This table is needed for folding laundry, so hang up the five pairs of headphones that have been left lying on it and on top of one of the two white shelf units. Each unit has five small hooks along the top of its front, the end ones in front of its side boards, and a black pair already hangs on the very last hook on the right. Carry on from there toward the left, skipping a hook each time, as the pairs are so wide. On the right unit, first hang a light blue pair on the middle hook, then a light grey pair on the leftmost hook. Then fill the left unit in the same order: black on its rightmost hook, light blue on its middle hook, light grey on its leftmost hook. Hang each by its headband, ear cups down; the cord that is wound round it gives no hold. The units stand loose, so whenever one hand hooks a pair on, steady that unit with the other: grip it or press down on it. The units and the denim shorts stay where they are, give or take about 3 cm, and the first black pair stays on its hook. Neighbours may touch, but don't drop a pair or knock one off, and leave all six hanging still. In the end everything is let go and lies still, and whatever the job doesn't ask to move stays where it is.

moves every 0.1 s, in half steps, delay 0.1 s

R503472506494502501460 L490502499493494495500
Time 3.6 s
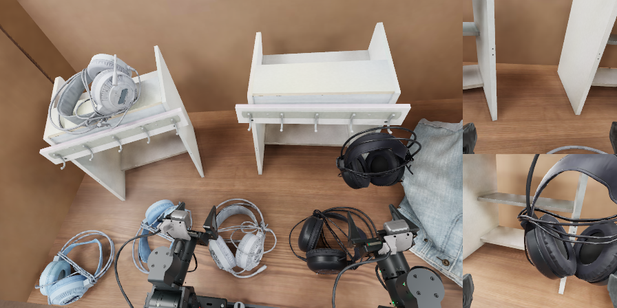C556 R558663311488501599599493512094 L449667322523507597597487478095

R508446513490504501460 L478502498485490490500
R511414523488506501460 L470496497482486484500
R511392529492506499460 L465478496484482480500
R512400531492506499460 L473468495490486479500
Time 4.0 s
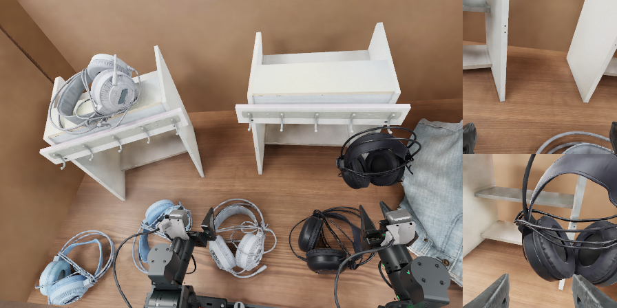C556 R558658314489511599599496512034 L445672322517518597597482486095

R510404535494508499476 L475468493490486479482
R511404541494508499494 L473472491488486479482
R513400545494508499500 L473472491488486479491
R515398545494508499500 L475472491488484479500
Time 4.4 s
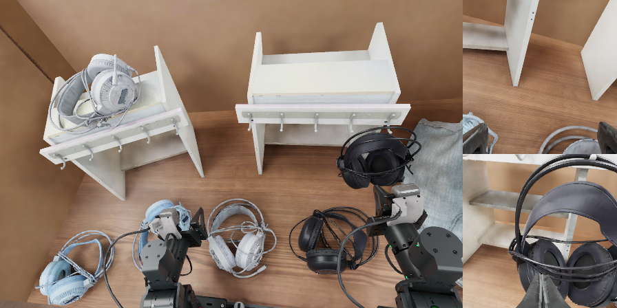C556 R559646320491519598599497510000 L439673321509528595596472499077

R513398545496508500500 L479474490488486479500
R509396545496506500500 L477474491488484479500
R509396545496506500500 L475474491488484479500
R509394543498508500500 L477474491488484479500
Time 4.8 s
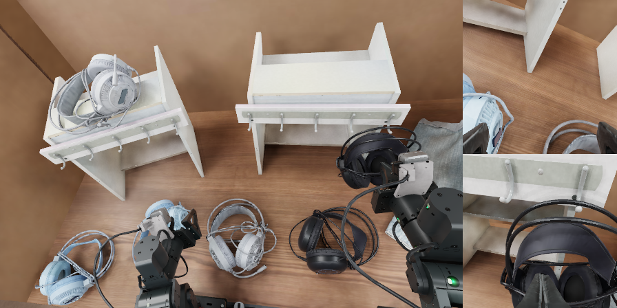C556 R561633327494528596600498507000 L435674319503539592592463513077

R509394543500508500500 L479474490488484479500
R511396543500508502500 L481474490488484481500
R511394543498510502500 L479476490490484481500
R511392541500510502500 L477476491490482481500
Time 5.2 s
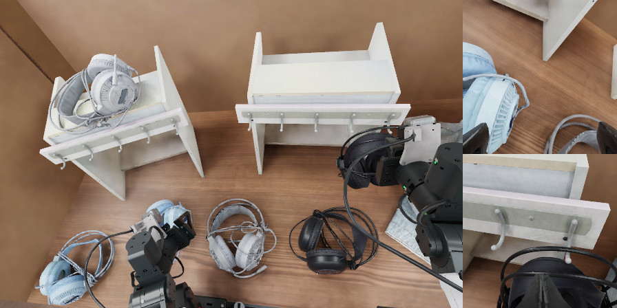C556 R563621335496536593600499505000 L430676316498550586586457527077

R511394543500510502500 L477476491488482481500
R511400545498510502500 L479474490488482481500
R511402547498510502500 L479474492490482483500
R511418561498512502500 L475476491488480481500
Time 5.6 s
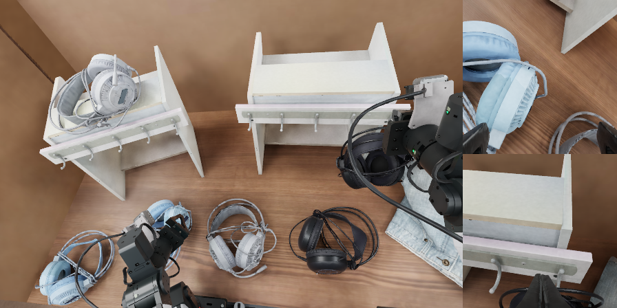C556 R564608342499542591600499501000 L426677313494561579578453542077

R512432573498512502500 L473476489486478481500
R509452565498510502500 L477474493490482483500
R509484563500508502500 L475474491488480483500
R507506564504508502500 L470476487484476480500
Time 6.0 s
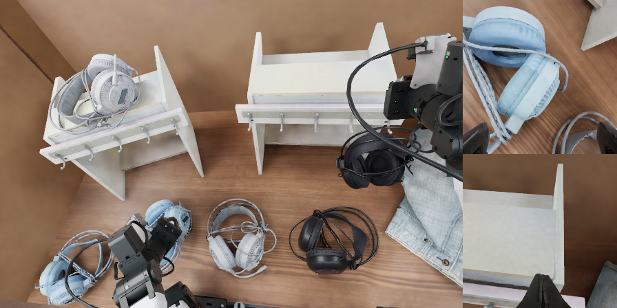C556 R566601353503546589600500497000 L422678310492571570567452557077

R503504546506506501500 L475474495490482487500
R502518538 L473474495492482487500
R500532534 L471474489488478483500
R501546524 L464476486481472478500
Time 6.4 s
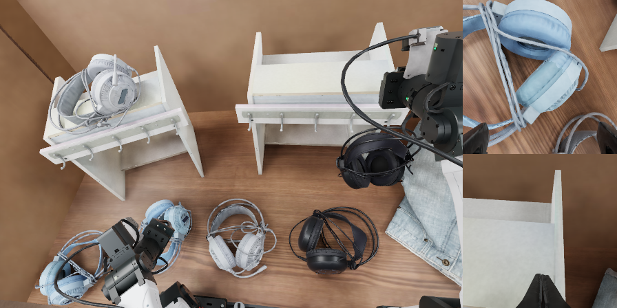C556 R567603361504544590600500495000 L419678306492580560554453570077

R499546512 L460476484481470478500
R498540502 L458476483479470478500
R497544494 L456476483480470480500
R497566494 L456478481480470480500
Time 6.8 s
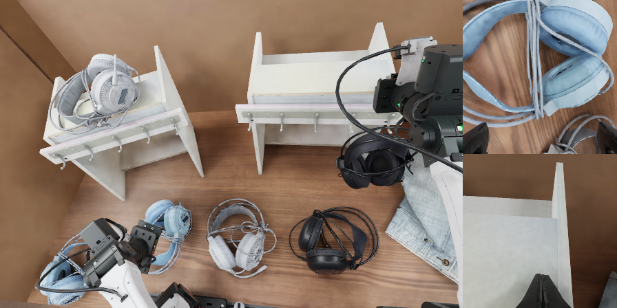C556 R567609364504541591600500495000 L414678302497589545535458584077

R498586496490502501500 L453482477478468480500
R498584498484502502500 L453486475478468480500
R498580502478502502500 L453488475476468481500
R499582506476502503500 L453492473476470481500
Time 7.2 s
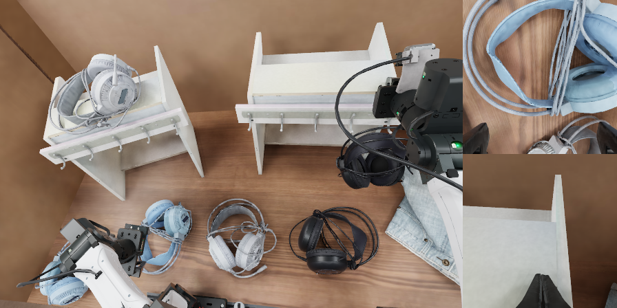C556 R567608362505533594600500495000 L409679297507595531515469594077

R499580506476502503500 L452494471476470481500
R499582506474502503500 L454504471476472481500
R499582506474502503500 L461510474478474482500
R499580506474502503500 L470504481483480490500
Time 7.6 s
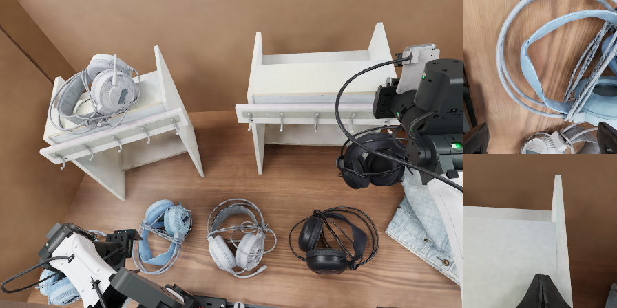C556 R567608362505533594600500495000 L404681292519596518497482598077

R499580506474502503500 L477504489490486497500
R499580506476502503500 L481506494494490501500
R499580506474502503500 L483510496494490501500
R499582506474502503500 L487514495494490499500
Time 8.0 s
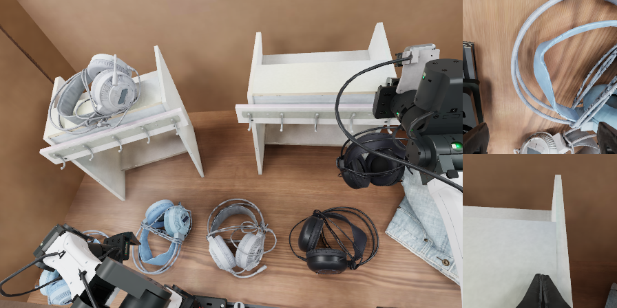C556 R567608362505533594600500495000 L402683290523596514490488599077

R499580506474502503500 L491516493494492499500
R499580506474502503500 L495518491494492497500
R499580506474502503500 L497520490493492495500
R499580506474502503500 L497518490494492497500
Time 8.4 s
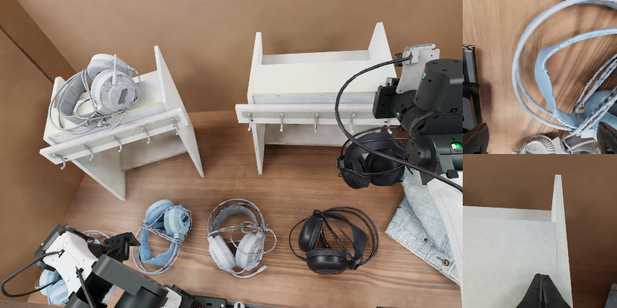C556 R567608362505533594600500495000 L402685290524596513488490599077

R499580506474502503500 L497512492496494498500
R499580506476502503500 L497508492496494498500
R499580506474502503500 L495506494496496498500
R499582506474502503500 L495506494
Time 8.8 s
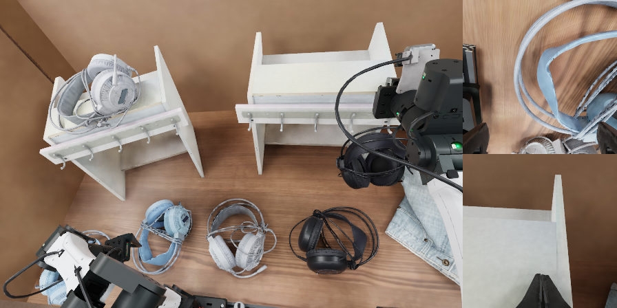C556 R567608362505533594600500495000 L402686290525596512487491599077

R499580506474502503500 L495504494
R499580506474502503500 L495504494
R499580506474502503500 L496502496
R499580506474502503500 L498502498
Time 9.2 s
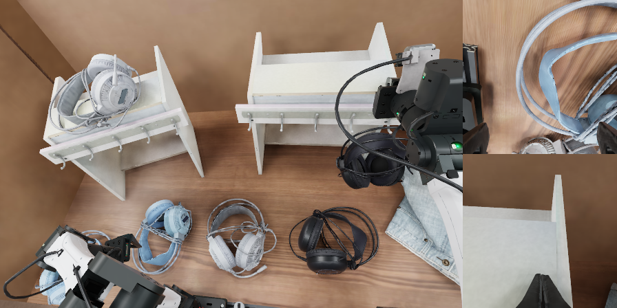C556 R567608362505533594600500495000 L401687289525596511486492599077

R499580506476502503500
R499580506474502503500
R499582506474502503500
R499580506474502503500 L504530500500498502500
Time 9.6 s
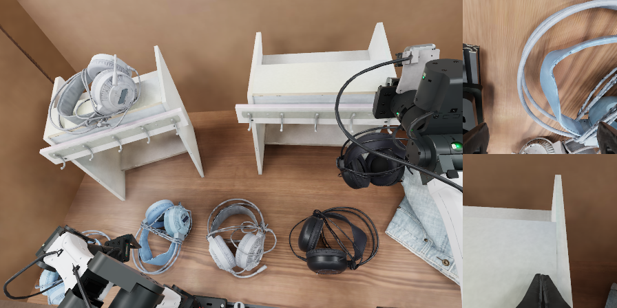C556 R567608362505533594600500495000 L401687289525596510485493599077

R499580506474502503500 L510558499
R499580506474502503500 L518552496
R499580506474502503500 L522554498496498496500
R499580506474502503500 L519558504
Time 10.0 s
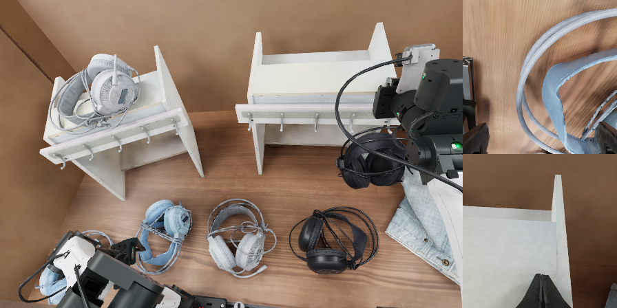C556 R567608362505533594600500495000 L401695289523597511484492598077

R499580506474502503500 L522548502
R499580506476502503500 L525542503
R499580506476502503500 L519540506
R499582506474502503500 L521540506
